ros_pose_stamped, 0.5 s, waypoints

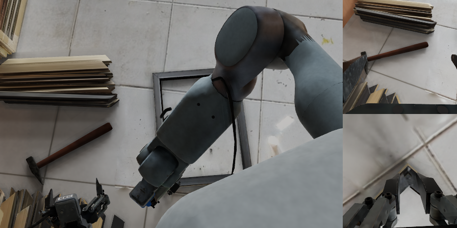R 247 15 26, 0 0 -100, 90 45 0, 23. L 299 209 235, 80 -13 -58, -16 -99 0, 101. Camera 94 57 1204, 27 -11 -96, -39 -92 0
right_pose: {position: {x: 0.2475, y: 0.0150, z: 0.0261}, orientation: {x: -0.526, y: -0.850, z: 0.002, w: 0.001}}
right_gripper: {position: 0.0226}
left_pose: {position: {x: 0.2992, y: 0.2090, z: 0.2346}, orientation: {x: 0.887, y: -0.070, z: 0.456, w: 0.035}}
left_gripper: {position: 0.1014}

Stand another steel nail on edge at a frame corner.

right_pose: {position: {x: 0.2465, y: 0.0153, z: 0.0311}, orientation: {x: -0.526, y: -0.850, z: 0.002, w: 0.001}}
right_gripper: {position: 0.0261}
